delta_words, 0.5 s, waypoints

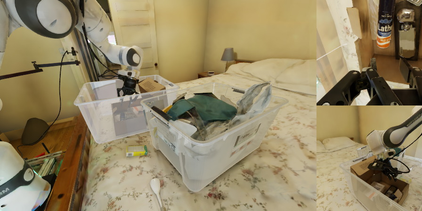R -232 338 710, -32 88 -35, 89 40 22, 42. Camera 431, -4 45 89, 100 8 0

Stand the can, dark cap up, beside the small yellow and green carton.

R left 22 down 87 near 20 ccw 1 tipleft 2 close 1
